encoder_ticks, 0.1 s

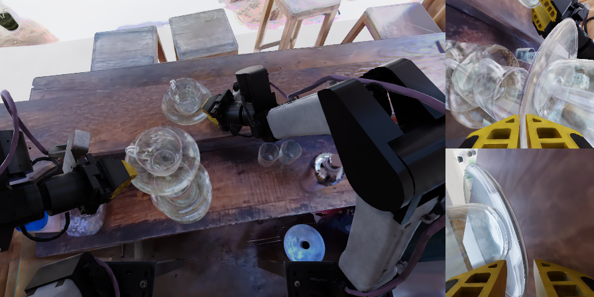R joints 25 120 57 21 -28 68, 402 32 163, 40 70 -59, -31 -51 -80, 20. L joints 17 48 30 -50 49 -25, 192 170 280, 46 -65 -61, 30 -53 79, 3. Camera 57 -1 708, 40 -1 -92, 0 -100 1
2332,3410,2696,2282,1731,2820,20,2247,2593,2388,1478,2606,1767,3

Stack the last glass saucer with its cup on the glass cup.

2336,3418,2698,2297,1737,2826,20,2234,2569,2368,1438,2635,1775,0
